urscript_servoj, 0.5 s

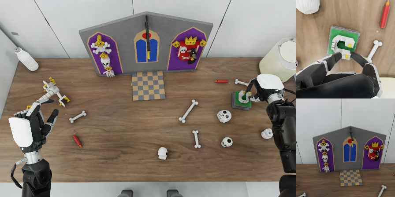R joints -25 -48 11 13 -46 9 39, 517 -443 62, 2 1 -100, 100 4 2, 17, tips -7 137 176, -5 174 171, -12 129 110, -34 125 105, -51 127 109. L joints 9 31 8 -29 33 5 14, 398 317 231, 75 -58 -32, 45 9 89, 30, tips 53 131 170, 49 182 164, 41 131 105, 62 128 97, 78 128 96. Camera 149 0 849, 41 0 -91, -1 -100 0
servoj([-0.4400, -0.8396, 0.1922, 0.2251, -0.8018, 0.1629, 0.6770]) # right
rq_move(213) # right
set_thumb([-0.007, 0.137, 0.176]) # right
set_index([-0.005, 0.174, 0.171]) # right
set_middle([-0.012, 0.129, 0.110]) # right
set_ring([-0.034, 0.125, 0.105]) # right
set_little([-0.051, 0.127, 0.109]) # right
servoj([0.1618, 0.5341, 0.1477, -0.5060, 0.5756, 0.0879, 0.2412]) # left
rq_move(180) # left
set_thumb([0.053, 0.131, 0.170]) # left
set_index([0.049, 0.182, 0.164]) # left
set_middle([0.041, 0.131, 0.105]) # left
set_ring([0.062, 0.128, 0.097]) # left
set_little([0.078, 0.128, 0.096]) # left

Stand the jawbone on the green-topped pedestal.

servoj([-0.4334, -0.8285, 0.1822, 0.2340, -0.8064, 0.1543, 0.6714]) # right
rq_move(161) # right
servoj([0.1380, 0.5441, 0.1400, -0.4824, 0.6122, 0.0980, 0.2279]) # left
rq_move(150) # left
set_thumb([0.053, 0.130, 0.170]) # left
